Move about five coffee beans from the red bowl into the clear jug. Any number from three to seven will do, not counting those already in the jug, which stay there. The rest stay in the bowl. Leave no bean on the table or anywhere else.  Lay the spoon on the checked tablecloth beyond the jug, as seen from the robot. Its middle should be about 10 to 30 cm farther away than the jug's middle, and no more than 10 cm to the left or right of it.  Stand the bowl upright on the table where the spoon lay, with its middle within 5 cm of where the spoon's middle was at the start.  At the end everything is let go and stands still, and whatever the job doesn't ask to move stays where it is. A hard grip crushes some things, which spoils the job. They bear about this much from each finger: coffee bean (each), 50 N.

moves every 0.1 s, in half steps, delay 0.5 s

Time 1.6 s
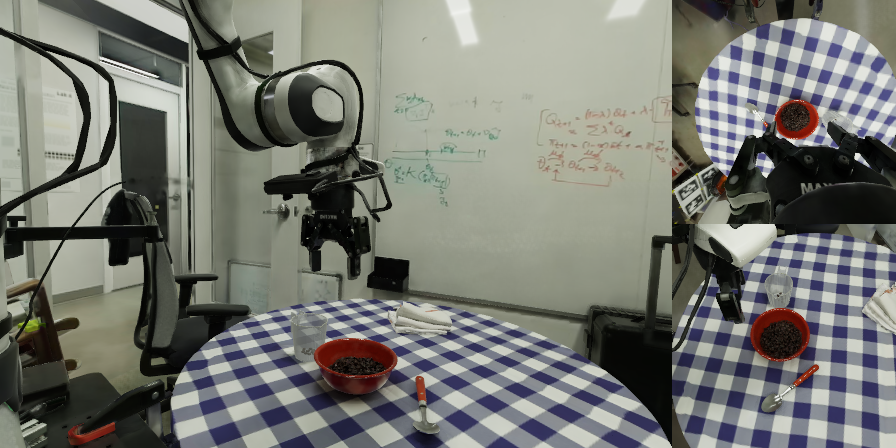C505 R501544402503600500429502570088e440408328

R546586533
R538564527
R534554520
R531544517
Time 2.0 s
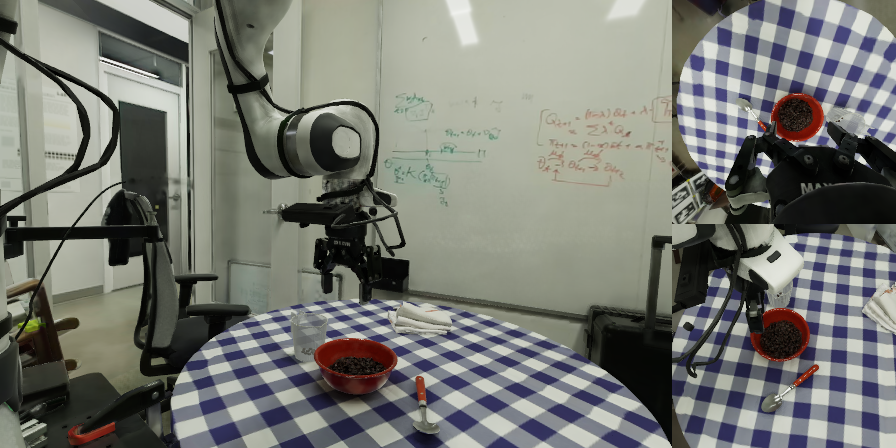C505 R505555407500600499428501570088e449413337

R528540513
R526536512
R523530510
R521522509
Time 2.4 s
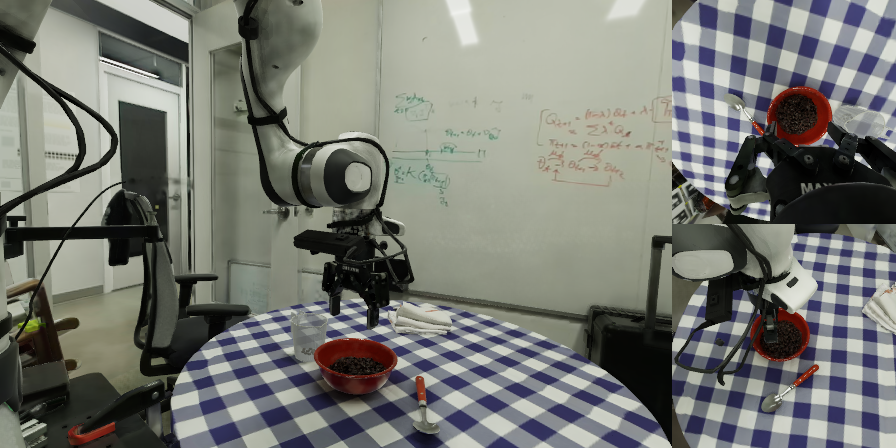C505 R509567411499600499428500570088e458420345

R520518507
R520518507
R520518507
R520520507
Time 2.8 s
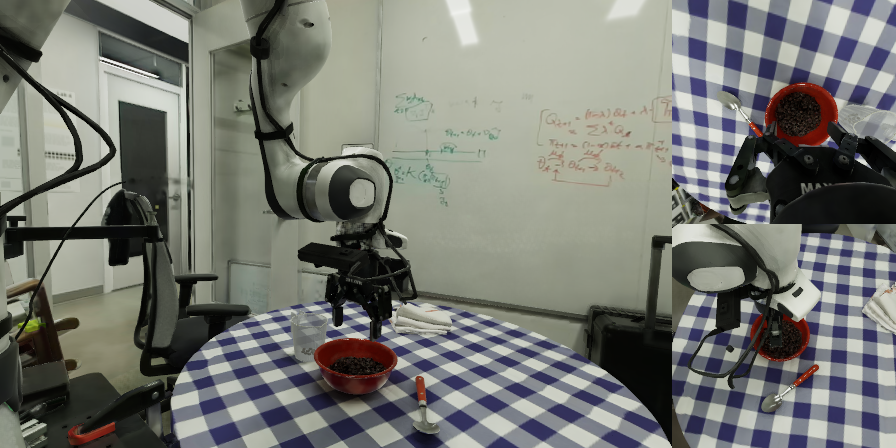C505 R510573412498600499428499570088e461424348

R519516508
R518510506
R518506506
R518502504
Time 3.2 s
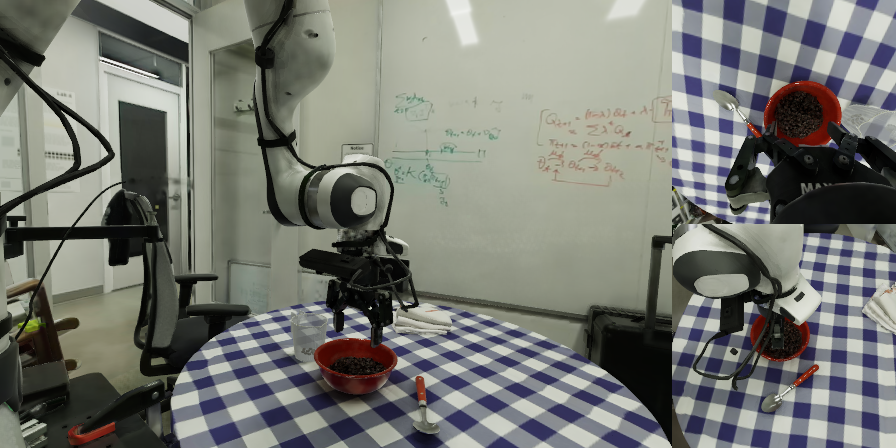C505 R511575413498600499428499570088e462426349

R516500504
R516500504
R513502503
R509502502
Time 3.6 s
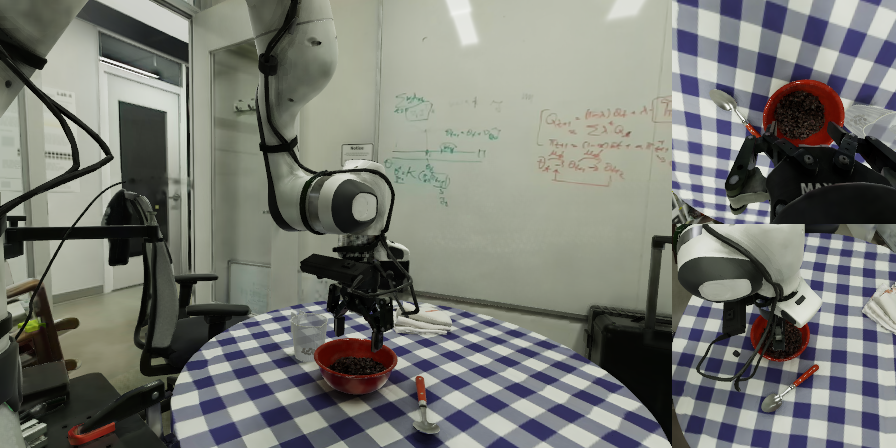C505 R511577413498600499428499569088e464427350

R504502501
hold
hold
hold
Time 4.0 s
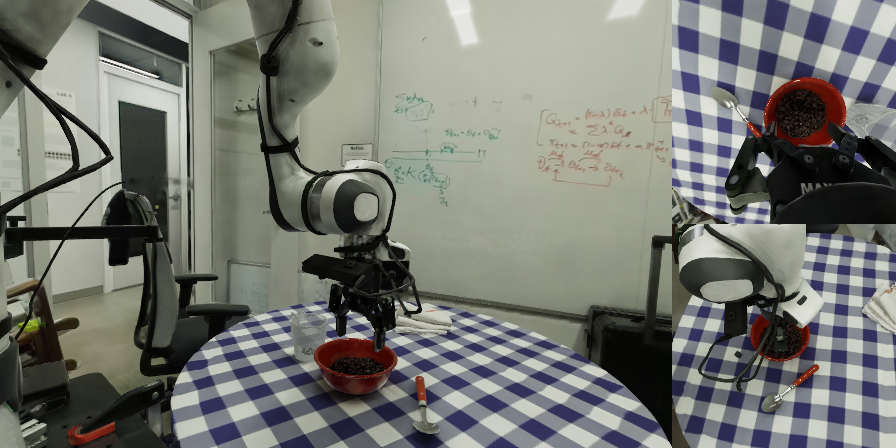C505 R512577413499600500428500569088e464428350

hold
hold
hold
R486516502500500500460
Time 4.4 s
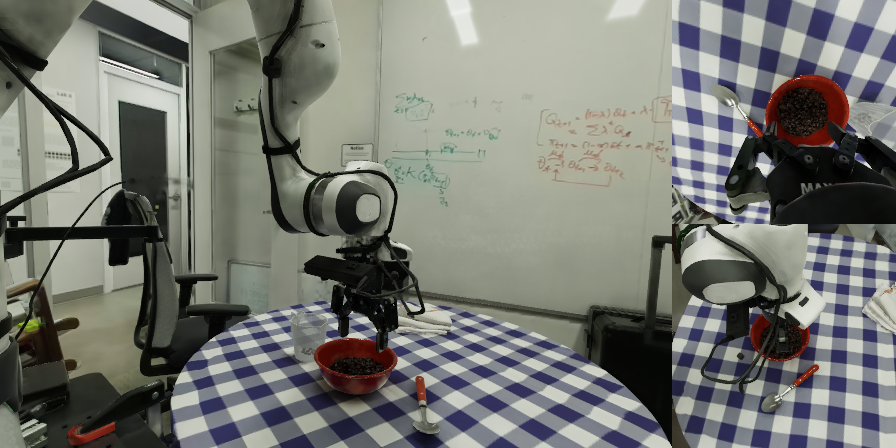C505 R513578414500600500427500569088e464428351

R476532502500500500460
R472536503500502500460
R473542501500502500460
R477538498500504500460
R482534496500504500467
R486526495500506500477
R491522496500506500488
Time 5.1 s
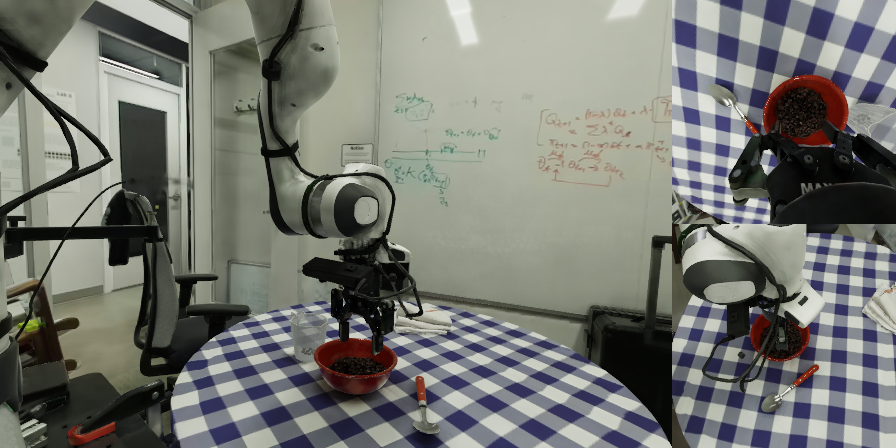C505 R512579414500600500427500568070e464429352

R493518498500506500500
R495514497
R496514499
R498514499
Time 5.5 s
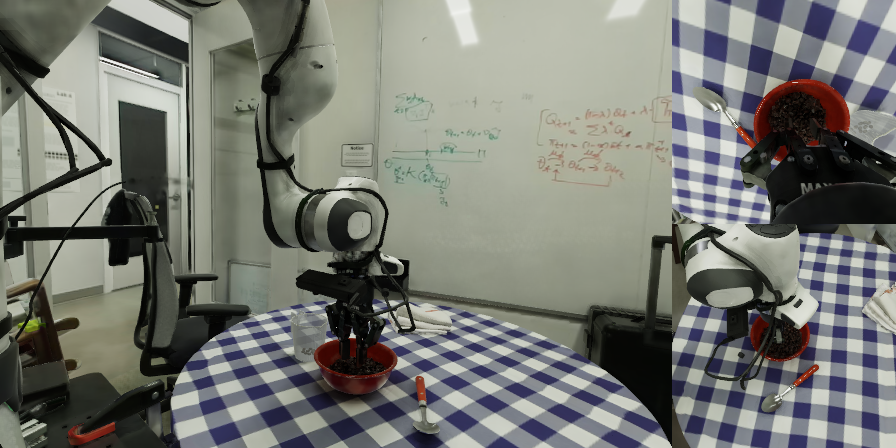C505 R509586415500600500426500567025e465432355

R498514501
R498512501
R499508502
R499506502
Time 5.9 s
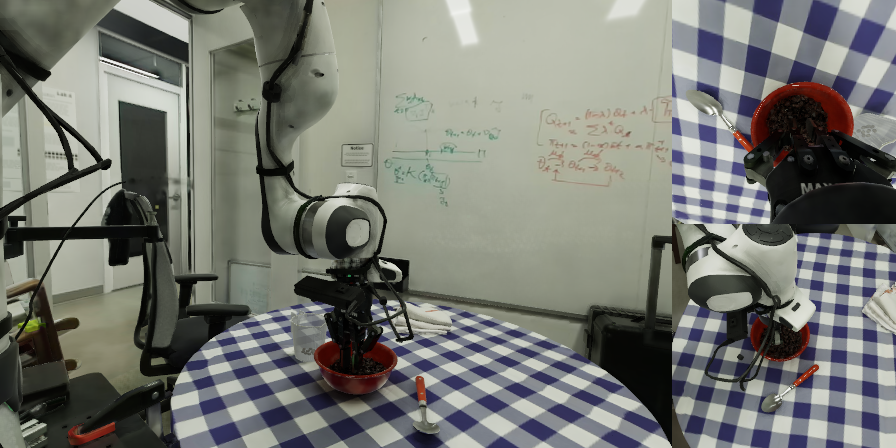C505 R508588414499600500426500567022e466434356

R499502502
hold
hold
hold
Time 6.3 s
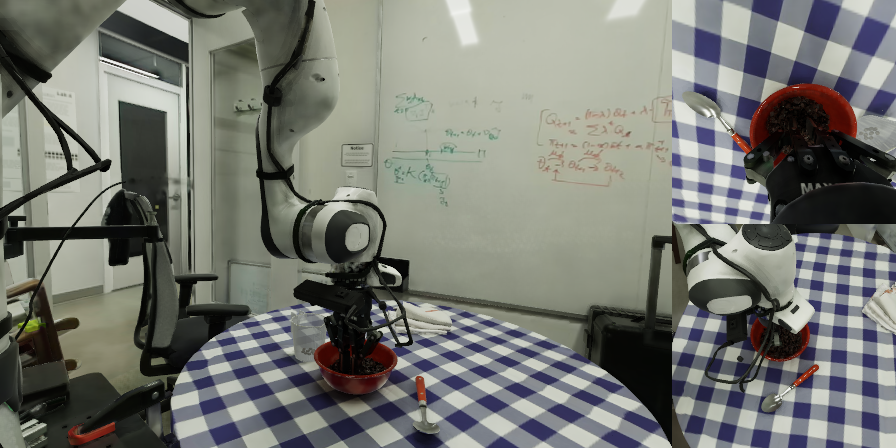C505 R508589414499600500426500567022e466434356

hold
hold
R500502500500500500477
R500502500500500500477
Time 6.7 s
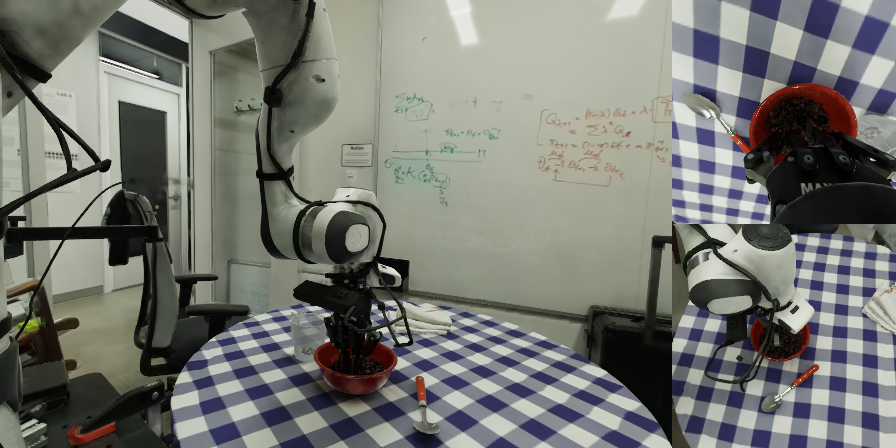C505 R508590414500600500427500568022e467435356

R498502501500500500480
R496502501500500500490
R496502501500500500494
R498502499500500500494
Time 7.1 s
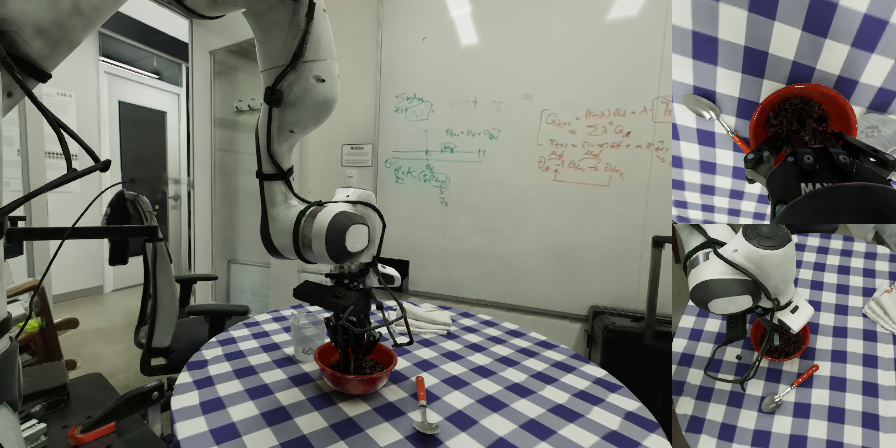C505 R508590414500600500428500569020e467435357

R498502499500500500494
hold
hold
hold
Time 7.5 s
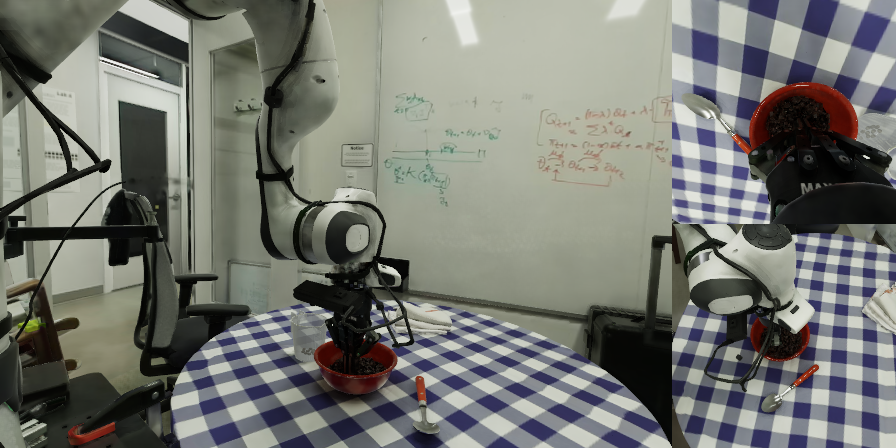C505 R508590414500600500428500569006e466435357

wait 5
R499470498
R499440498
R491394506
R485352512
R465354530
R447370541
R434400548
R447434533
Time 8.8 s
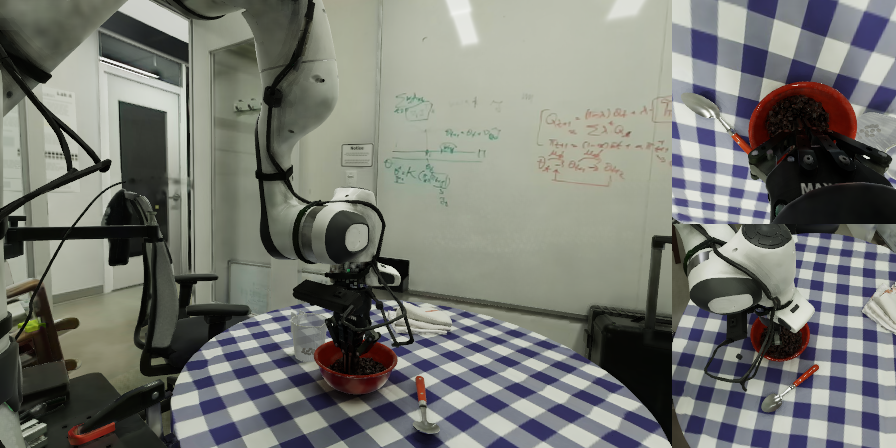C505 R509588415500600500428500569006e466434356

R448456537
R449468542
R448472553
R459472548
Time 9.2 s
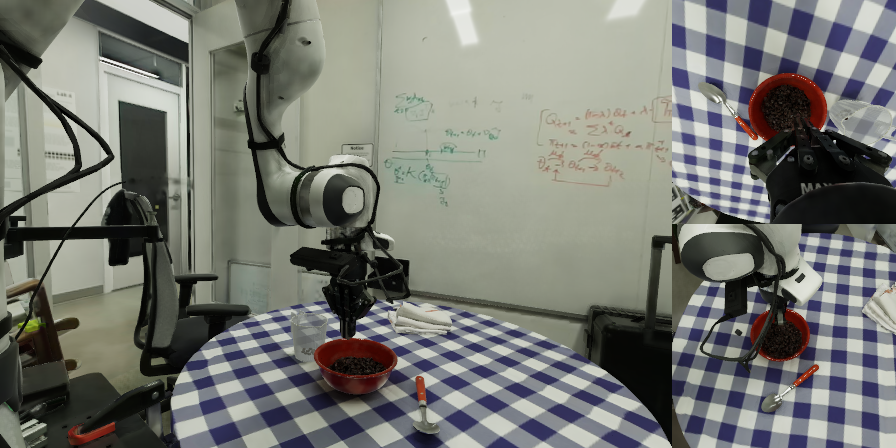C505 R506573422502600501427501568006e460426352

R465476547
R473480540
R479484537
R482484534
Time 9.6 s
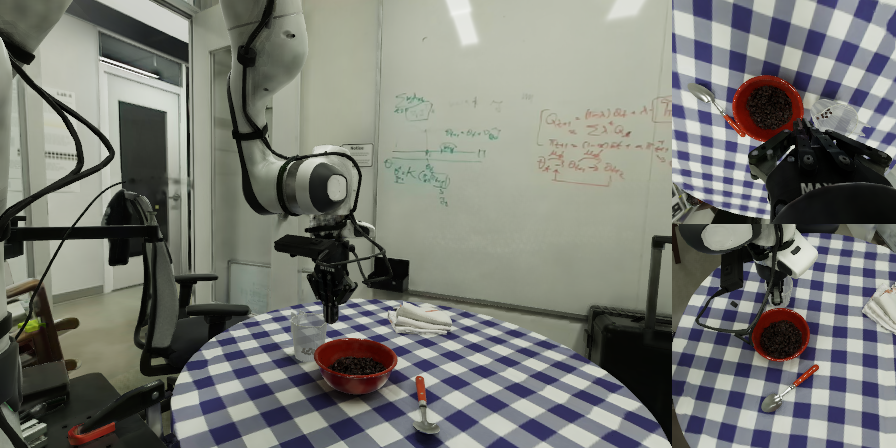C505 R496569429501600501427500569006e455424353

R485484531
R492484523
R495484520
R494484518
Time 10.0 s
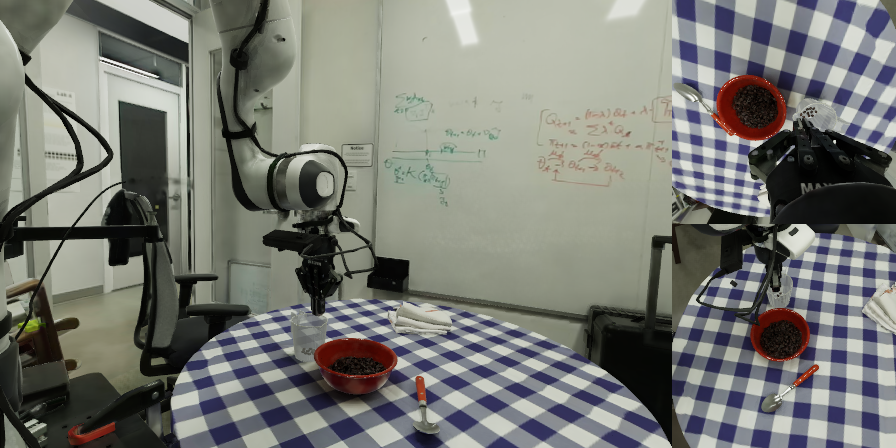C505 R490568435501600501427500569006e452425355

R492482519
R491482519
R492482519
R495482514
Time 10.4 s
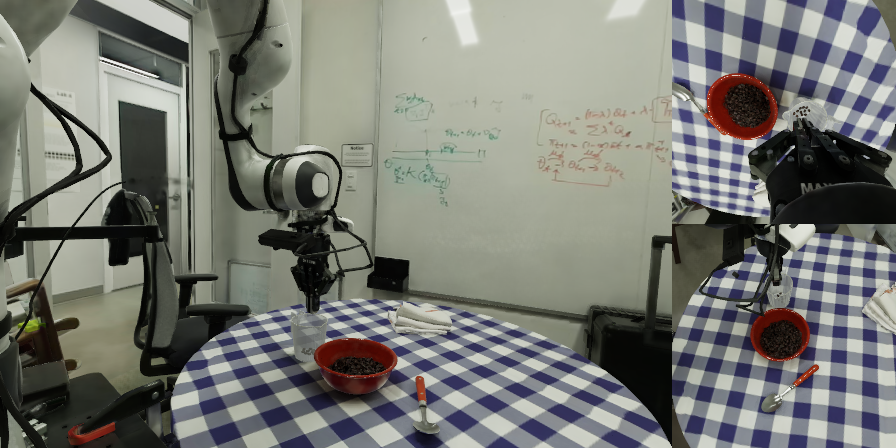C505 R488568439501600501427500569006e452426357

R500482508
R503482505
R503482503
R503480503
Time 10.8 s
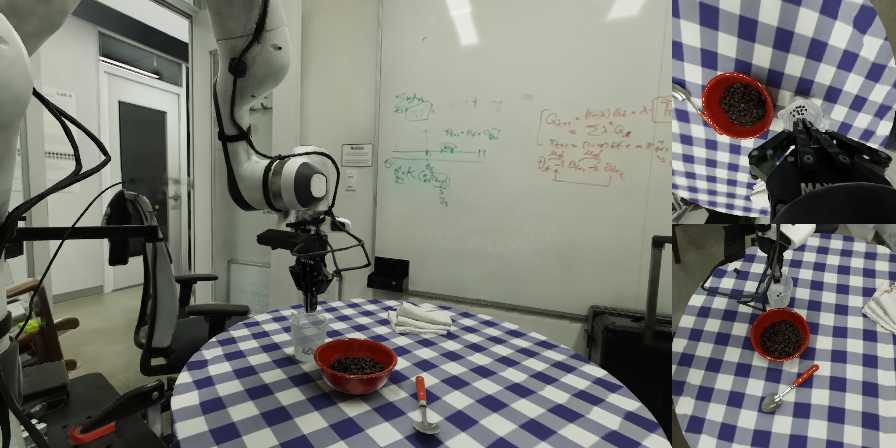C505 R486568441501600501427500569006e451426358

R503482503
R502486501
R501490498
R501494496
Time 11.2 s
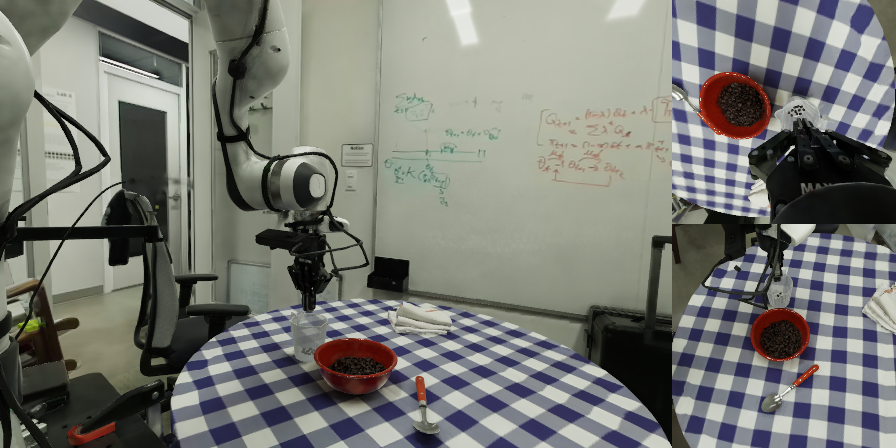C505 R486568442501600501427500569006e451426358

R499496496
R497496497
R497496497
R497496497
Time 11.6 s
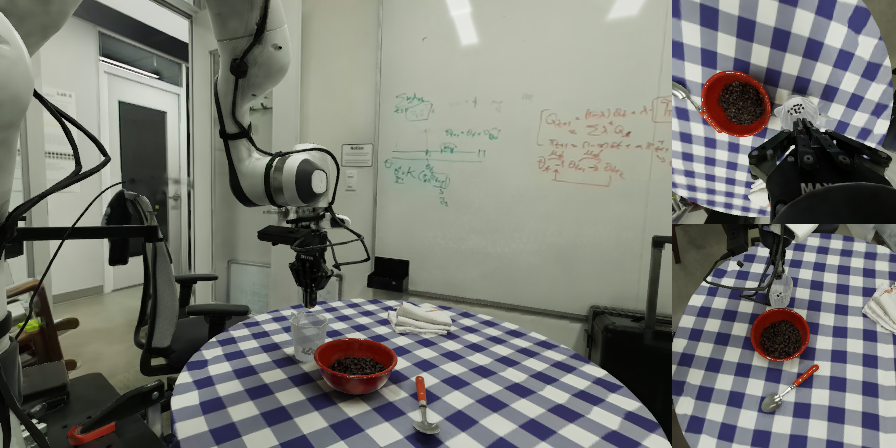C505 R486567443500600500428501569006e451426358

R497496497
R497498497
R497500497
R497500497
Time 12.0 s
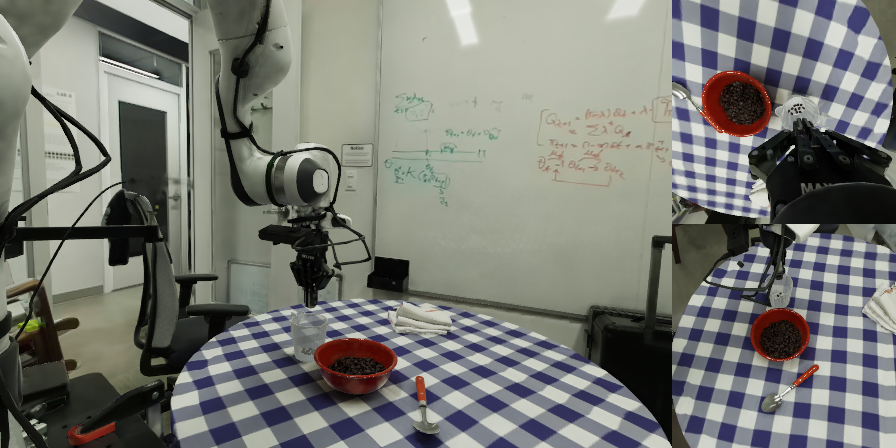C505 R486566443500600500428500569006e452426358

R497500497
hold
hold
hold
hold
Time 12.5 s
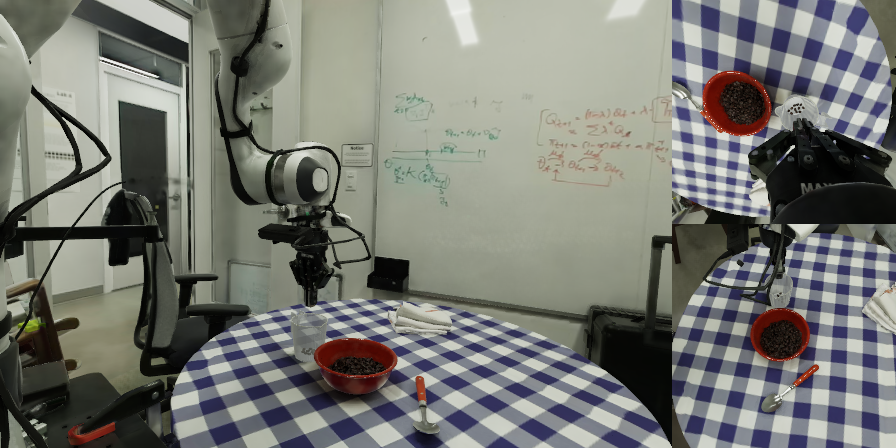C505 R486566442500600500428500569006e452426358

hold
R501522502
R501542502
R501562502
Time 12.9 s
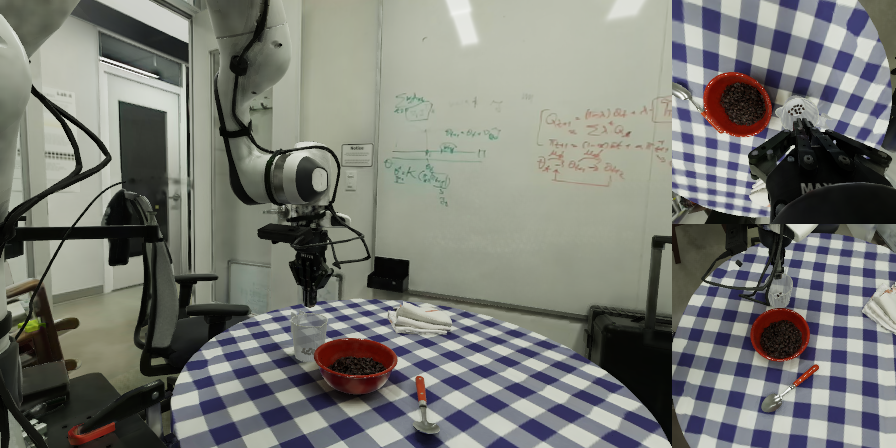C505 R486566442500600499428500569006e452426358

R503574505
R506574509
R511568510
R514558513
R514550515
R515542517
R515538519
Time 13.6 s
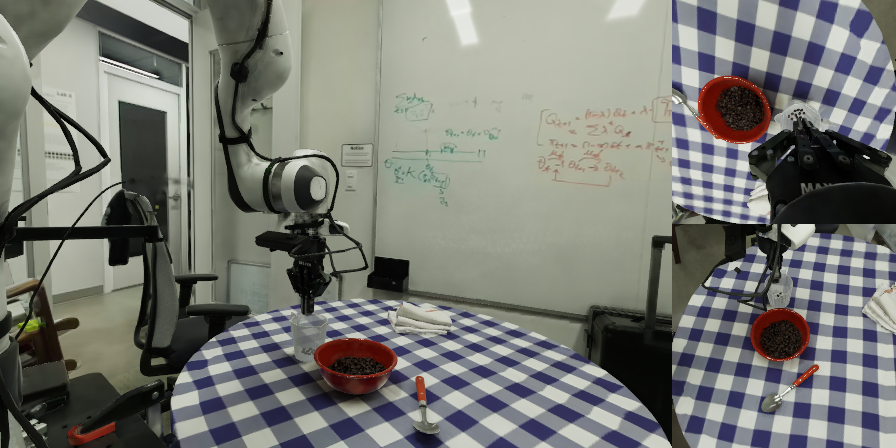C505 R484572440499600499428500569006e453428360

R517538518
R517538518
R517540518
R517534518
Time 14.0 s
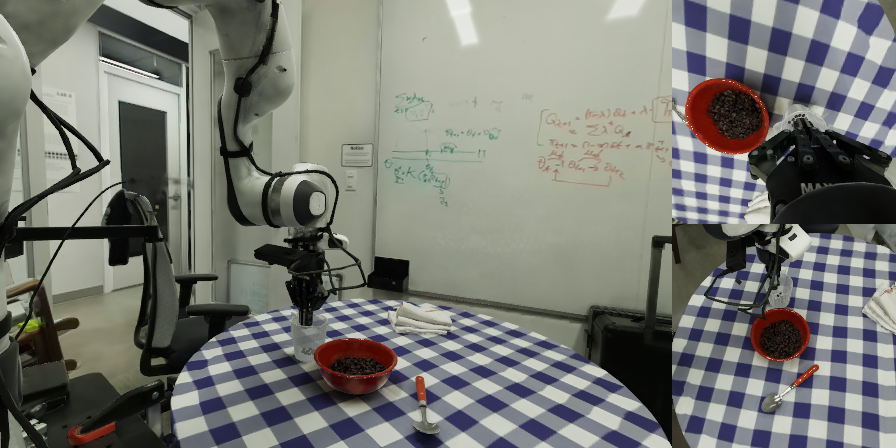C505 R484578440498600499428499569006e454431362

R517528518
R517524518
R515520517
R512518513
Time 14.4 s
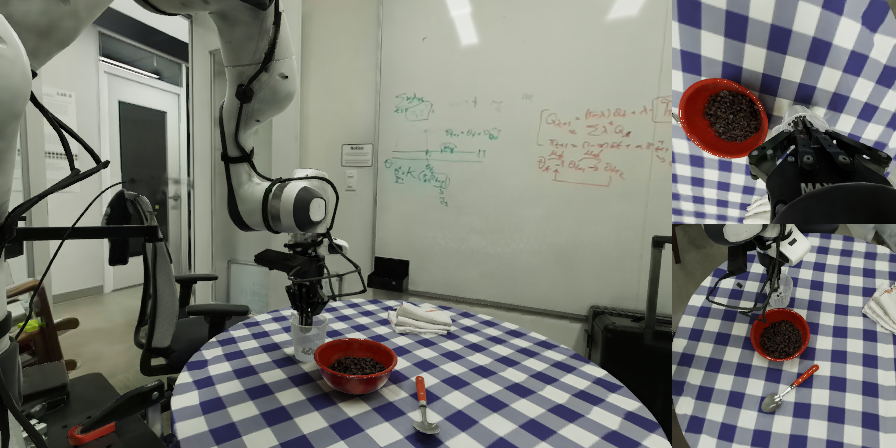C505 R484580440498600499428499569006e455433363

R509514510
R505508505
hold
hold
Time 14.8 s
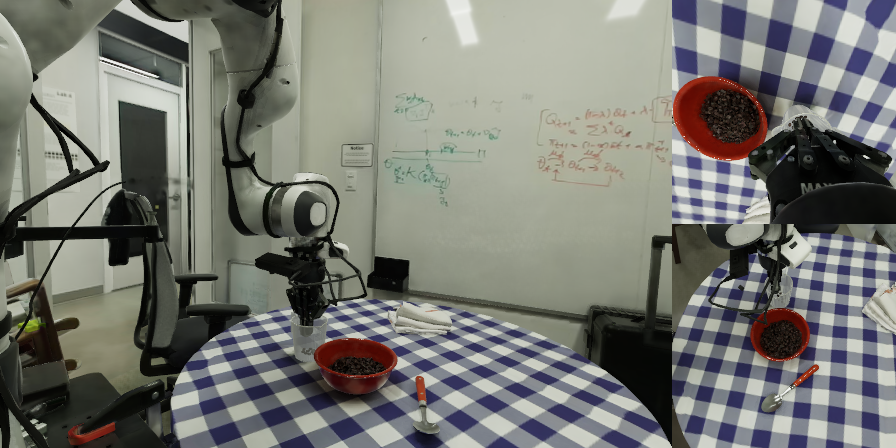C505 R485582440498600500428499569006e455434364

R499496498
R498496499
R497496497
R497496497
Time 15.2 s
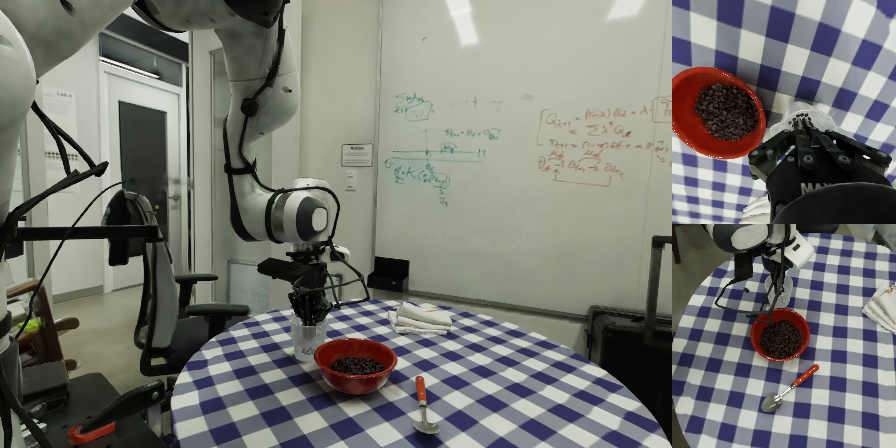C505 R486585442500600500427500568006e456436366

R497496497
R497496497
R497496497
R497496497
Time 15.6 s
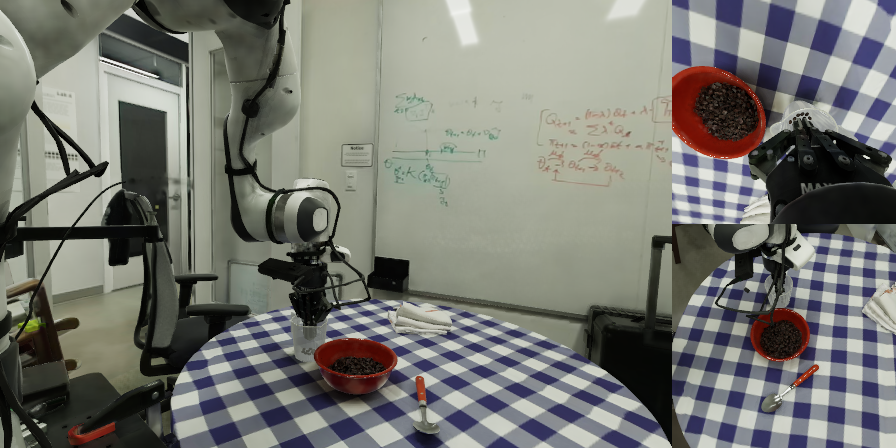C505 R486585442500600500427500569006e456437366

R497496497500500500514
R497496497500500500508
R497496497500500500508
R499496496
R499496496
R499498496
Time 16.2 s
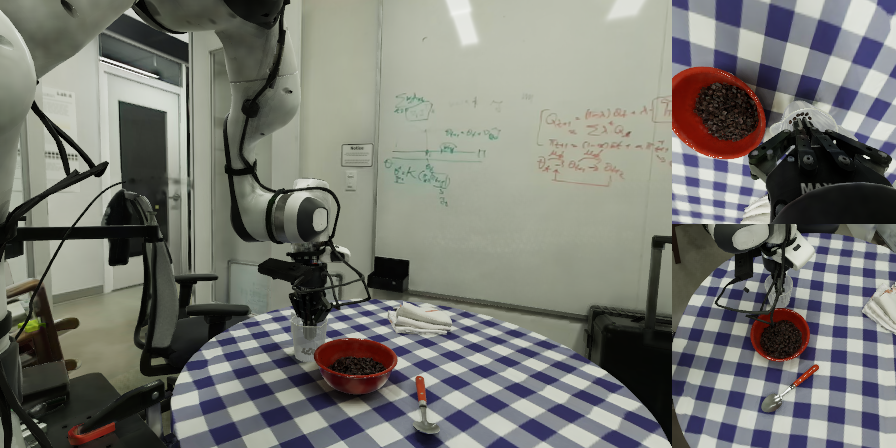C505 R486585442500600500428500569006e456437366

hold
hold
hold
hold
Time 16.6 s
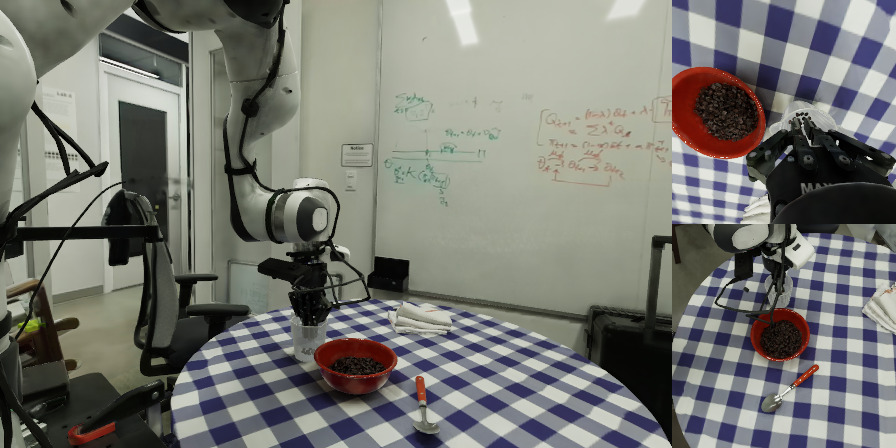C505 R486584442500600500428500569014e456436366

hold
R501472502
R501444502
R508406492500494500508
